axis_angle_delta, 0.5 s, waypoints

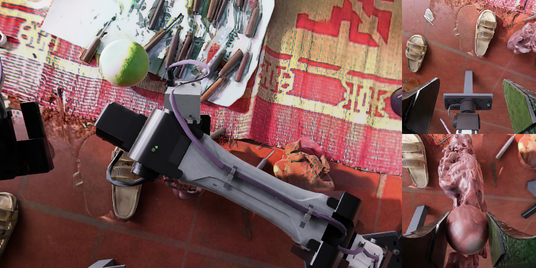R 243 34 394, 21 -15 -97, -20 -97 11, 49. L 273 288 508, 39 0 -92, -1 -100 0, 86. Camera 179 11 1090, 15 -2 -99, -12 -99 0

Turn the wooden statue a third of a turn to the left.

right position: 0.0 -0.6 0.5; rotation: -0.01 0.01 1.00 23.9; gripper: 1.0
left position: 0.0 0.0 0.0; rotation: -0.75 0.64 0.16 0.6; gripper: 8.7
